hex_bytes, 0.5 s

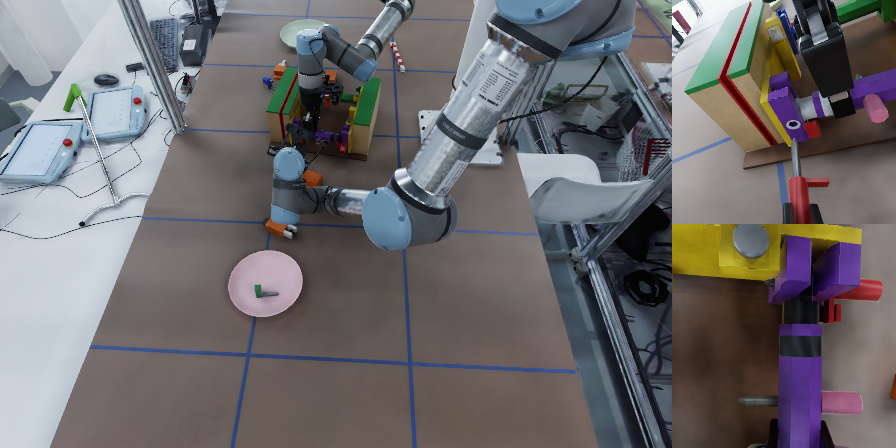R -81 962 1054, 1 98 -21, -21 -20 -96, 31. L -155 956 945, -12 66 75, 91 37 -18, 16. Camera 1026, 0 82 58, 100 0 0

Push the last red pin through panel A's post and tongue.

800800800800800800FFE8167EC8227FF807818FFD
